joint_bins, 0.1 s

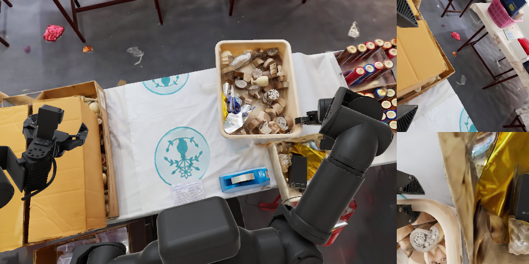R joints 54 -147 25 -87 28 -12 -29, 404 -509 74, 23 13 -97, 14 98 16, 15. L joints 38 94 73 -127 128 73 50, 443 347 406, 74 6 -67, -29 -87 -40, 107. Camera 142 -19 1119, 26 -4 -96, -16 -99 0

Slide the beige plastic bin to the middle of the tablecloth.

125 126 127 121 124 130 134 0 128 128 128 128 128 128 128 254
